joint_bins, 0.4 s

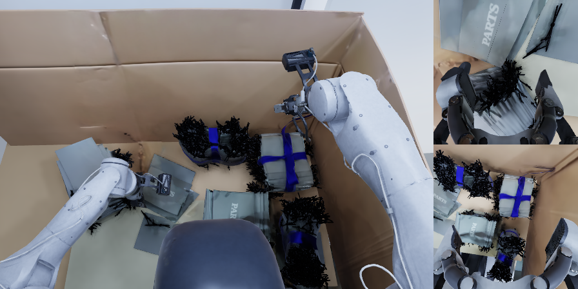R joints -104 72 113 -76 63 7 55, 559 -231 537, 54 8 -84, 19 -98 3, 120. L joints 29 -43 -32 -92 42 -57 -66, 464 233 152, 16 -17 -97, -98 7 -18, 81. Camera 78 -6 1226, 47 -1 -88, -3 -100 0

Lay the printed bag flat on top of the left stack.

131 127 127 126 129 131 127 255 53 112 242 157 152 128 196 169
